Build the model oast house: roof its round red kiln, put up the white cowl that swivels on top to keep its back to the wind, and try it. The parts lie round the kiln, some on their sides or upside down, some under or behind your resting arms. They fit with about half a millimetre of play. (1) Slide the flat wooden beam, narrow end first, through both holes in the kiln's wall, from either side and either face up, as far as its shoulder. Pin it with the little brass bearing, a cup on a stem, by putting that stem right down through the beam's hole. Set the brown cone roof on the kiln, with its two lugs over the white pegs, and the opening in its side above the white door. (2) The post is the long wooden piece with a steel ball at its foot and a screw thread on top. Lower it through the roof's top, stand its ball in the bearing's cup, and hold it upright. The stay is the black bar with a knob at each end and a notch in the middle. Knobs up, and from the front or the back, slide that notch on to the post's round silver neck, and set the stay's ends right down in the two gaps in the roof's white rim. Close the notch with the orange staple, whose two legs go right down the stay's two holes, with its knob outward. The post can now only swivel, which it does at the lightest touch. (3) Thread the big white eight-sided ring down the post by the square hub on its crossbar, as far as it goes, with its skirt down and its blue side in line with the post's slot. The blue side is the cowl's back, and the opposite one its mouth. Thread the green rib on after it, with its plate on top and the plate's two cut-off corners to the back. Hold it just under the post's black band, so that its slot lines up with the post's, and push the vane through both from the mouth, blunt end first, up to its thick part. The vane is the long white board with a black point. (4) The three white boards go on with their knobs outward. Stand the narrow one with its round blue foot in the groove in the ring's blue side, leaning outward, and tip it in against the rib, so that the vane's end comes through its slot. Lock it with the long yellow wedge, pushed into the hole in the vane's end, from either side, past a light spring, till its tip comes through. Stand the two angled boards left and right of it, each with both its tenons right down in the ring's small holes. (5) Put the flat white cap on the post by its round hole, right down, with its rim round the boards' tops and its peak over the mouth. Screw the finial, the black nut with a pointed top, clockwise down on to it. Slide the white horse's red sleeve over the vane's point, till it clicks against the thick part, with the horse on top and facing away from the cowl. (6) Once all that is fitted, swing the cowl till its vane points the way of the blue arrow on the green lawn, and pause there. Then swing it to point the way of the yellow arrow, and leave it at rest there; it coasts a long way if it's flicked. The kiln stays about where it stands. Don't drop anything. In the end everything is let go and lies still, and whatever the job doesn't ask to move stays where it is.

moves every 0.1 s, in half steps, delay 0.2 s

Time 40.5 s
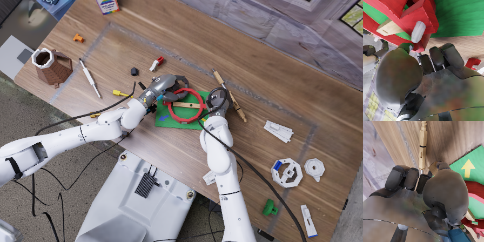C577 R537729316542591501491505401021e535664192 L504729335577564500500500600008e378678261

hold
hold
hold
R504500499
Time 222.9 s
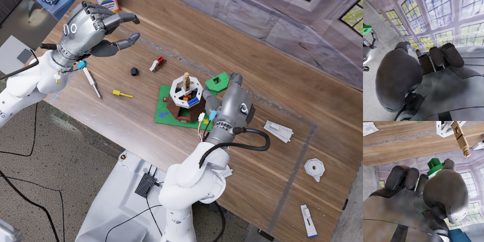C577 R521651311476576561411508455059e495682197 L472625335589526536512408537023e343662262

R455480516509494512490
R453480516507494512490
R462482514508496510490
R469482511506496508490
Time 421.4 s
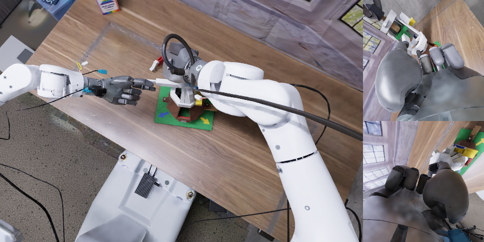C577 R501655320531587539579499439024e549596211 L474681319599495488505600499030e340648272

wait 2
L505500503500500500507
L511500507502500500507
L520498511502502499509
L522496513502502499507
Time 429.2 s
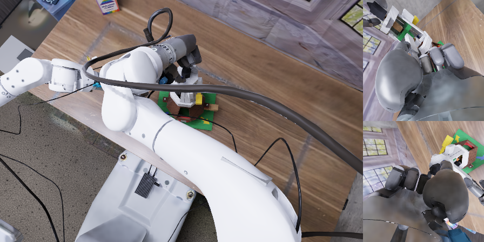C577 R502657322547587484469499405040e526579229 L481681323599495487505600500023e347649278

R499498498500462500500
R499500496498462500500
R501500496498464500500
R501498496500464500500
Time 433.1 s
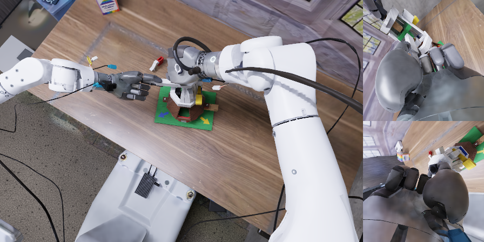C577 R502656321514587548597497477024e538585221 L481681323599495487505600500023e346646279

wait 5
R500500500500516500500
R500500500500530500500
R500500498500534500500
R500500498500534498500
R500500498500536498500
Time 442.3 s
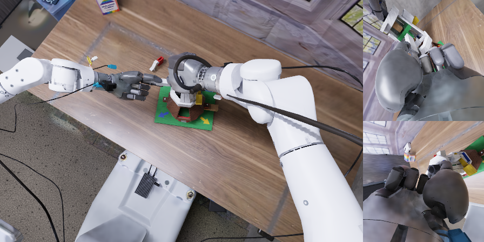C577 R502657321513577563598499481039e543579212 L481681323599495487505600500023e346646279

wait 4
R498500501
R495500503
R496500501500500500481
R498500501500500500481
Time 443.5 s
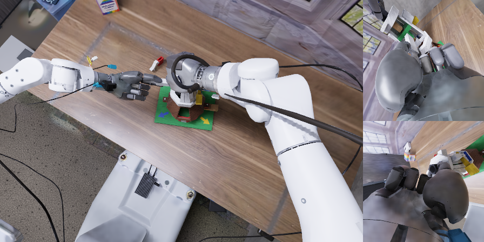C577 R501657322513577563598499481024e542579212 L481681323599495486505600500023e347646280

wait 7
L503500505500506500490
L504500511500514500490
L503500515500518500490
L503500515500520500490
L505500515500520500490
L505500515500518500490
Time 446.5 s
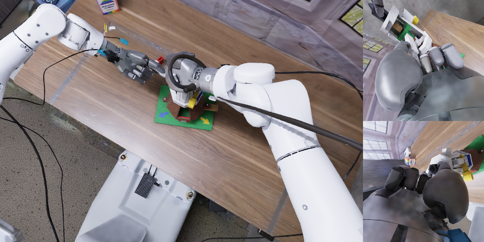C577 R502657322520577561596499471024e544578210 L483681331586495449505600498023e370637295

R496498499502514500500
R496498499502514500500
R496498499500516500500
R496498499500516500500
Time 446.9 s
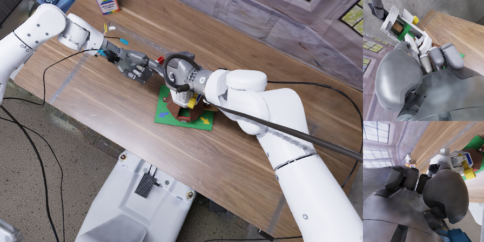C577 R502657322527577558591499460024e545578208 L483681331586495449505600498023e370637295

R496498499500514500500
R498498500500514500500
R498498501500516500500
R496498501502516500500
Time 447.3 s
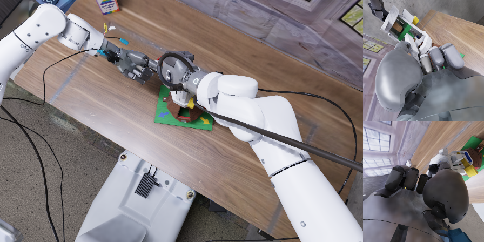C577 R501657322534577554586498449024e545577206 L483681331586495449505600498023e370637295

R496498499502514500500
R496498499500514502500
R496498499500516502500
R496496501500516500500
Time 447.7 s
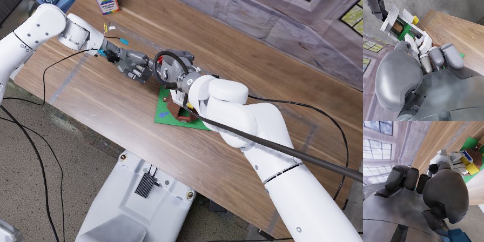C577 R502657322539577550580499440024e546577205 L483681331586495449505600498023e370637295

R500500500500500500500
R500500500500500500500
hold
hold
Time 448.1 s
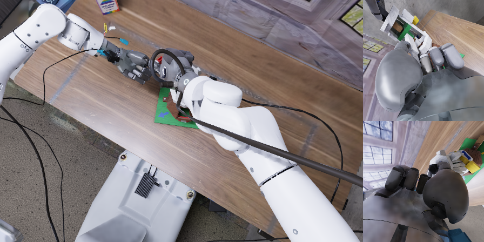C577 R502657322542577548576499436024e546577205 L483681331586495449505600498023e370637295

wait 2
R500498500
R500496498500504500500
R500496498500510500500
R500496500500514500500
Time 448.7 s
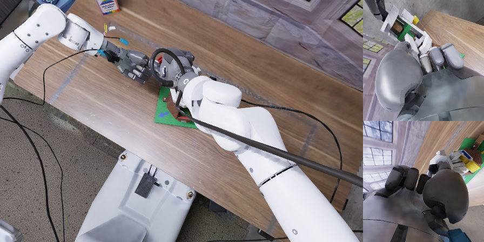C577 R502657321543577547575499434024e546577205 L483681331586495449505600498023e370637295

R500500500500500500500
R500500500500500500500
hold
hold
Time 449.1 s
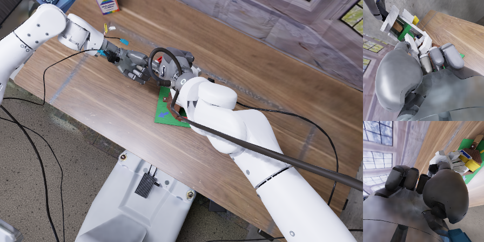C577 R502657321545578545572499431024e546577205 L484681331586495449505600498023e370637295

hold
hold
R500500500500506500500
R500500500500510500500
R500500500500512500500
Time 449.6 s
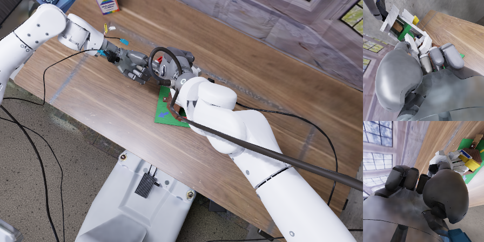C577 R502657321545578543570499429024e545577205 L484681331586495449505600498023e370637295

R500500500502512500500
R500500500500500500500
R500500500500500500500
hold
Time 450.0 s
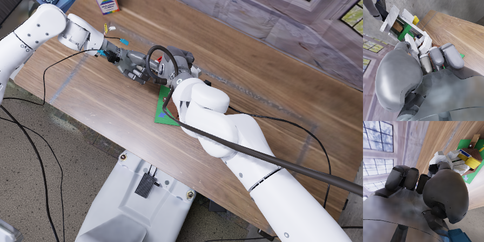C577 R502657321548578541566499425024e545577205 L484681331586495449505600498023e370637295

hold
hold
hold
L500500502500500500520
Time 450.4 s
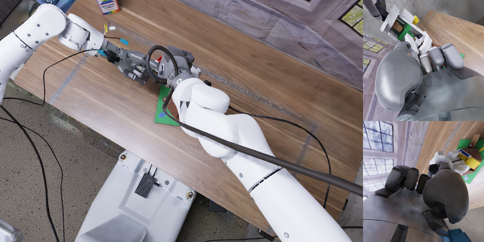C577 R502657321548578541566499425024e545577205 L484681331586495449505600498023e370637295

L500500502500500500520
L500500500500500500515
hold
hold
hold
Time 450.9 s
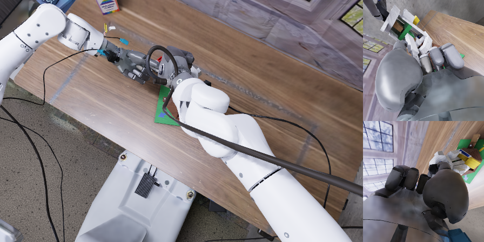C577 R502657321548578541566499425024e545577205 L484681331586495449505600498037e369637295

hold
L480502499
L460504497
L436510491505500503500
L428512483508502508500
L438510484506504508500e443472487
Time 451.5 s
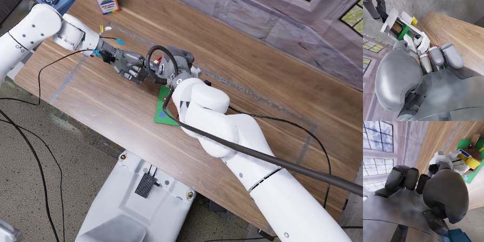C577 R502657321548578541566499425024e545577205 L477681330586496449505600499037e364635294

L448516478515508514500e451464491
L449524472524512522500
R500500500500500500518 L455526473530512523500
R500500500500500500518 L463524481530512521500
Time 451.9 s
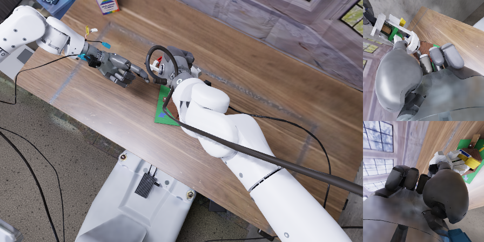C577 R502657321548578541566499424024e545577205 L466684326583510445495599510037e354631291

R490486491500500500508 L470524489532512520500
R481470483 L473524494533510518500e476476490
R473450475500500508500 L478524499536508514500e472478487
R473440473499502514500 L479528503536506514500
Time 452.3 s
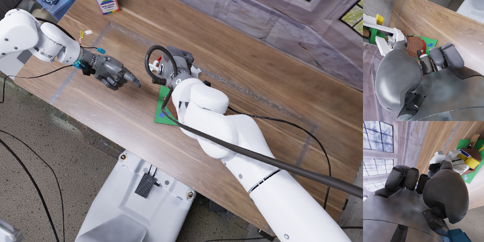C577 R500655320548578540565499424037e546576204 L459690324576534445483593533037e349628289

R491456484498506524500 L482530506536504512500
R506474493499508533500 L486532509535502510500
R519492496497510538500 L489536512535500508496
R521496499495510538500 L493536513535498508500
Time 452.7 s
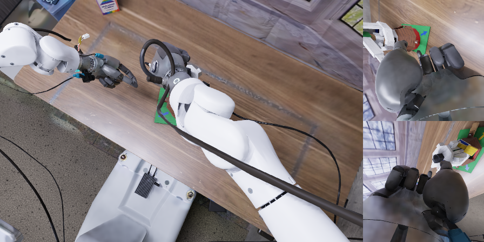C577 R497646316536585538562509422037e548575199 L456695328571554455476578557037e345626286

R519496498495510538500 L496538516536494506500
R519494498496508536500e521540478 L500538518534492506500
R519496496495508538500e520542478 L499540520532488505500
R517496498497510538500 L505540522532486503500
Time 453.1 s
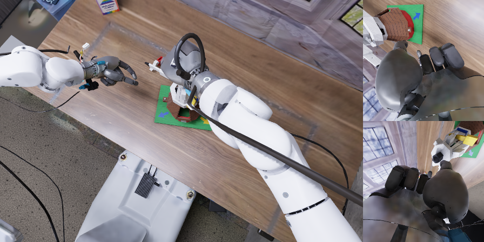C577 R500644315514593534553522418037e552581194 L455701334570567476469559575036e343630284

R519498498497510538500 L508540520530484503500
R517500496495510538500 L510542519528482504500e527570490
R519500496495510538500 L511540523527480506500e538582486
R519502496496510536500 L513540525526478504500
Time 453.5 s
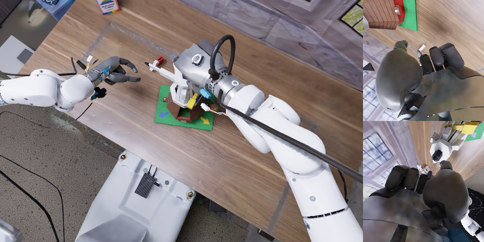C577 R502642315490594532540533415037e555588190 L456706341569572502458538583036e347642281

R519506496496510536500 L512540527523476505495
R517506496495508538500 L504546528520468503495e595672380
R518508494493508537496 L501552523516466504500e600624396
R520510494493510537500 L510548521515470506500
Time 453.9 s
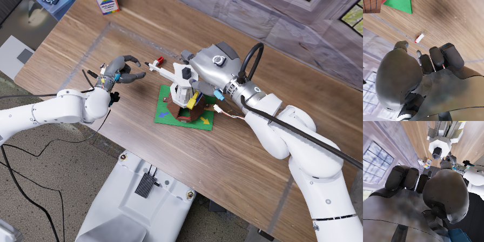C577 R505641314467589532525541412037e556594188 L458711350563572530443516581030e360666269

R519512496495510538500 L517544524517472508500
R517516496495508538500 L520542529518472510500
R518518494493508537500 L518532510507484506500
R518518494493510537500 L512524494496496499500
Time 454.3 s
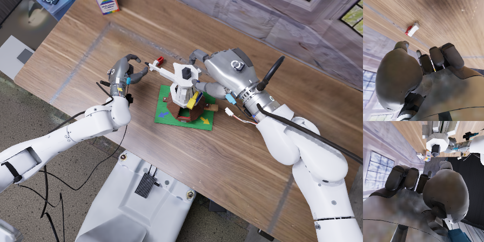C577 R508640314446578532509543410036e557600187 L460717358549568554427499568030e378681256

R518520494495510538500 L498504501e516508475
R516522493495508538500 L496502501e519510472
R516528493493508537500 L498512491
R513528495493508537500 L497510495
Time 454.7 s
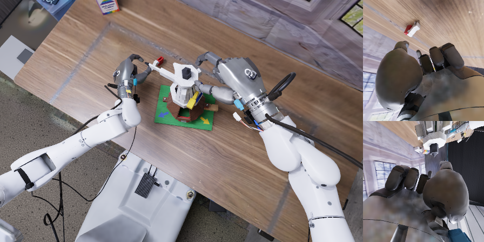C577 R511642313429562534492541409036e558606187 L462718358549568554426500567030e386683251

R512532494494508536500 L499504498
R512534494494508536500e498550500 Le520508474
R512538494493508537496e496554501 Le524508469
R510536494495508538500 L502510492
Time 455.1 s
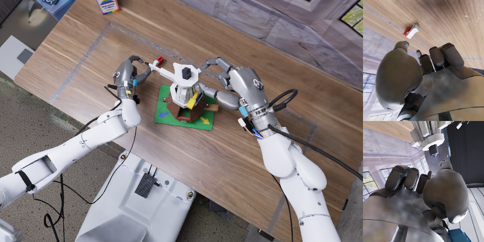C577 R514645313418543537476534409036e557614187 L461718358548568555426498567030e387684249

R509540496495508538500 L496504501
R509542496495508538500 L497498505
R510548494495508538500 L497498503e522506476
R510554494495508538500 L502498499e523506472
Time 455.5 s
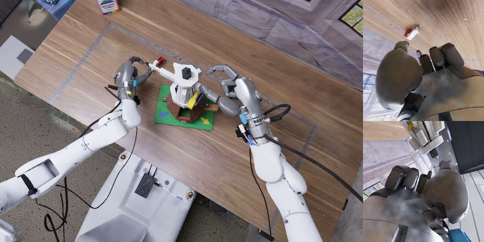C577 R517651312411520542463523410032e556624189 L461720357548569554426500567030e389685245

R508562494493508537500 L503506495
R506562493494506536500
R501546494495504521500 L497496503
R499540496497502514500 L500496502
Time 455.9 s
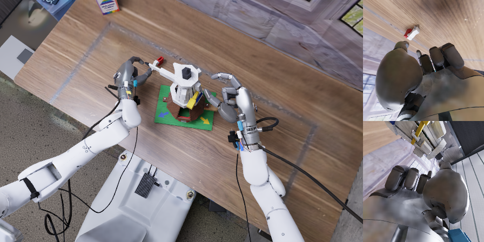C577 R520659312412497547453510412032e553634191 L461720357549569553426501567030e391685243

R502530499499502512500e485542494 Le517502481
R500532498497502512500e483544492 Le517502481
R504526499499504512500 L501506496
R502520499500502508500
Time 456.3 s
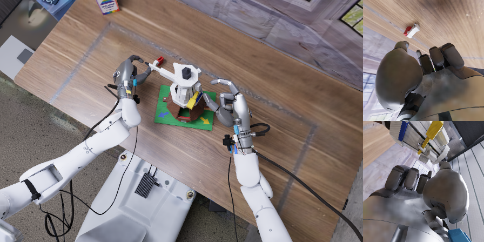C577 R520666311413491548451504413032e550641192 L462719357549569554426501567030e392686242

R499518498499502506500 L497498503
R502516499498502508500
R502516500500502508500e487528493
R498516500e486530491
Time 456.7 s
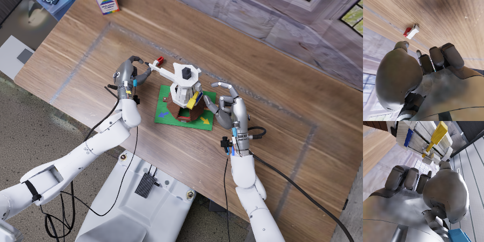C577 R521669311415486550449501414032e548646191 L461720357548569554426500567030e392686241

R500510500
Le508500492
Le508500492
hold
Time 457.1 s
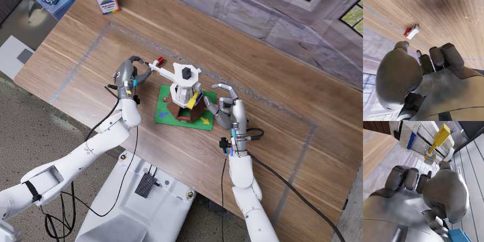C577 R521671311415484550449500414032e547649190 L461719357548569554426500567030e393686240

hold
hold
hold
hold
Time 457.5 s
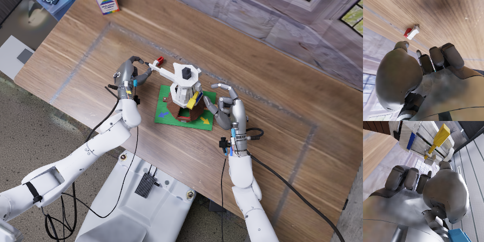C577 R520671311415484550449500414032e546649190 L461720357549569554426500567030e394686240

hold
hold
L510526509
L518546519500498502500
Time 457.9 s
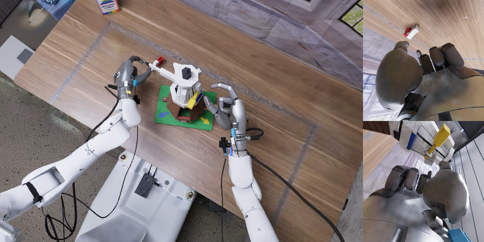C577 R520671311415484550449500414032e546649190 L461720357549569554426500567030e394686240

L515540516
R486496507 L514528518
R476494513 L516524518
R470490514500500502500e499504494 L515528516
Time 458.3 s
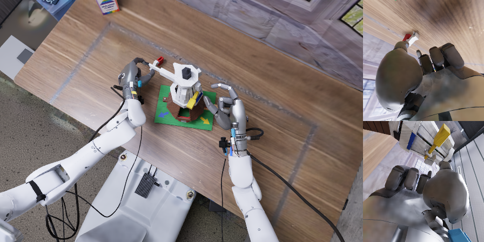C577 R520671311415485551449500414032e546649190 L464727360548569554425500566030e398685241

R479490510e500506490 L509516512
R488490507 L507510512
R492494506 L509508514e522494501
R488494506 L509508512e522494501
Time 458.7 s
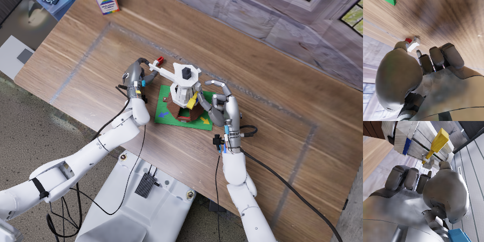C577 R515670314415484551449500414032e546650190 L466732362547570554425500566030e401683243

R486492507 L508510508
R490492506 L504506507
R490492506 L504502509
R488492507 L506502510
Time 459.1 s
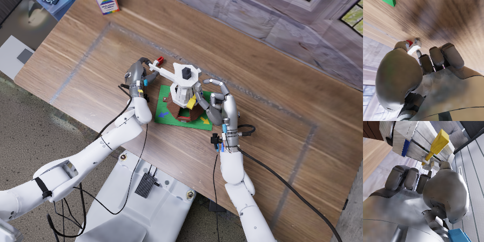C577 R514670315415484551448499414032e546650191 L468734363547570554425500566030e404682244

R488492507 L506502508
R493492504500500500469 L505498505502498499470
R498492501500500500469 L501496504502498499470
R500494500500500500492 L501498502500500500492
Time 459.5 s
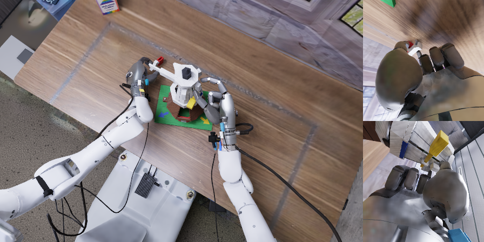C577 R512670316415484551448499414011e546650191 L469735364547569554425500566010e405682245

R500494500500500498492 L500498502500500500492
R500494500500500498492 L500496502500500500492
R502496500e499506494
R502496500e497506495
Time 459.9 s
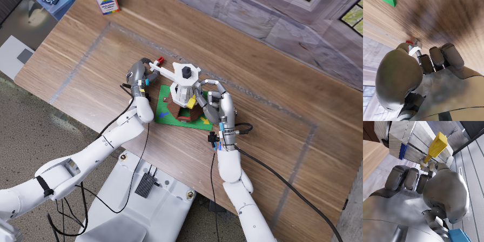C577 R511670316415485551448499414011e546650191 L469735365548569554425500566010e405682245

R502496500
hold
hold
hold
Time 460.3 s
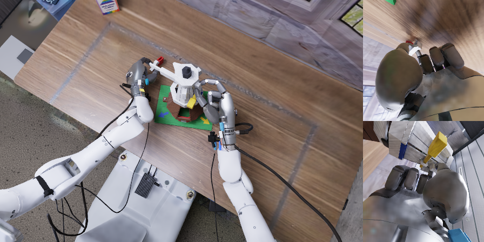C577 R512670316415485551448499414011e546650190 L468735365547569554425500566010e405682245

hold
hold
hold
hold
R500502500 L498470501499504504492
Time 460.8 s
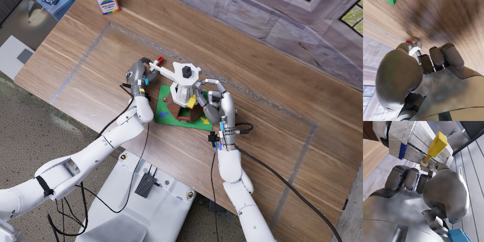C577 R512669316415485551448499414011e546650190 L468735365547569554425500566010e404682245

R500504500 L493442503498506508492
L495448505503504505492
L489462502499512512492
L480468497495522523492
L472450504499526531492
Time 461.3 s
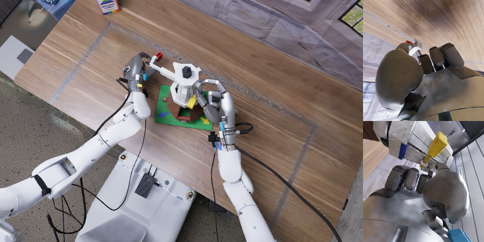C577 R512669316415485551448499414011e546650190 L467727365546573550429497570010e399682248

L481444502501528531492
L486444499500528529492
L488446499500528529492
L488444499499528531492
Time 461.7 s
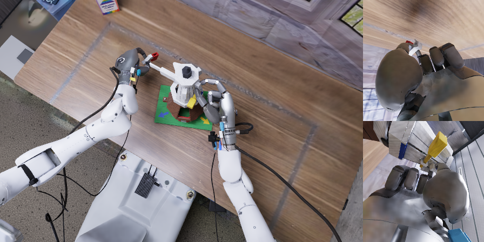C577 R512669316415485551448500414011e546650190 L462719364538584539445487582010e386679259

L488444497499528531492
L490442498501528531492e450432575
L491444496501528531492e456428568
L492452492497528530492
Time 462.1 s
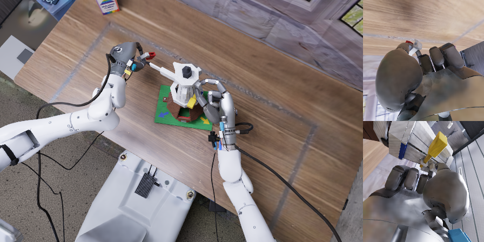C577 R512669316415485551448500414011e546650190 L459709363526592531465479591010e374667274

L492450492499528531492
L493442496501528531492
L496446493499528531492
L494446490499528531492e478426534
